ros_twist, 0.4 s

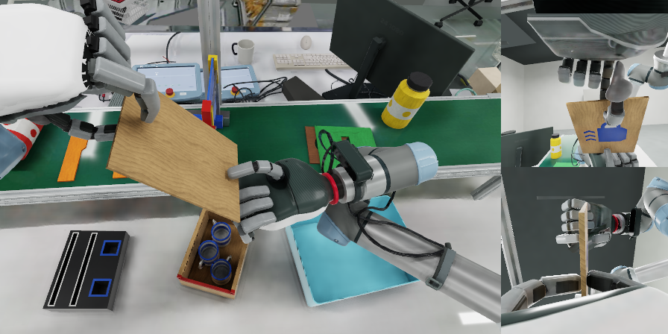R 410 20 468, -2 65 76, -3 76 -65, 3, tips -25 110 199, -22 129 203, -33 93 138, -54 91 136, -77 93 132. L 408 119 578, 2 -60 -80, 3 -80 60, 22, tips 4 109 196, 7 149 198, 21 107 130, 41 110 127, 63 116 119. Camera 182 11 825, 56 -6 -83, -4 -100 5

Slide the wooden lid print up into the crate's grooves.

right_twist: {linear: {x: 0.000, y: 0.000, z: 0.000}, angular: {x: 0.00, y: 0.00, z: 0.00}}
right_gripper: {position: 0.000}
right_thumb: {thumb_x: 0.000, thumb_y: 0.000, thumb_z: 0.000}
right_index: {index_x: 0.000, index_y: 0.000, index_z: 0.000}
right_middle: {middle_x: 0.000, middle_y: 0.000, middle_z: 0.000}
right_ring: {ring_x: 0.000, ring_y: 0.000, ring_z: 0.000}
right_little: {little_x: 0.000, little_y: 0.000, little_z: 0.000}
left_twist: {linear: {x: 0.000, y: -0.005, z: -0.007}, angular: {x: 0.00, y: 0.00, z: 0.00}}
left_gripper: {position: 0.030}
left_thumb: {thumb_x: 0.000, thumb_y: -0.002, thumb_z: 0.001}
left_index: {index_x: 0.000, index_y: 0.000, index_z: 0.000}
left_middle: {middle_x: 0.000, middle_y: 0.000, middle_z: 0.000}
left_ring: {ring_x: 0.000, ring_y: 0.000, ring_z: 0.000}
left_little: {little_x: 0.000, little_y: 0.000, little_z: 0.000}
